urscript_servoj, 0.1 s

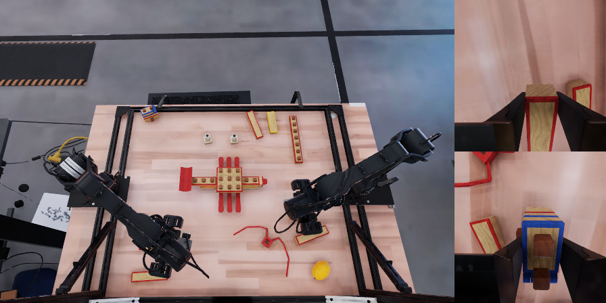R joints 25 81 53 -56 1 19, -101 -236 92, -3 10 -99, 99 10 -2, 31. L joints -38 102 77 -58 2 -29, -221 194 96, -8 -7 -99, -98 16 7, 31. Camera -301 15 1024, 42 0 -91, -1 -100 0
servoj([0.4325, 1.4172, 0.9285, -0.9751, 0.0179, 0.3294]) # right
rq_move(156) # right
servoj([-0.6682, 1.7798, 1.3440, -1.0187, 0.0312, -0.5127]) # left
rq_move(155) # left

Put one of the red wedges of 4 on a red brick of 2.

servoj([0.4339, 1.4046, 0.9220, -0.9469, 0.0266, 0.2755]) # right
rq_move(255) # right
servoj([-0.6472, 1.7653, 1.3631, -1.0066, 0.0416, -0.4486]) # left
rq_move(255) # left
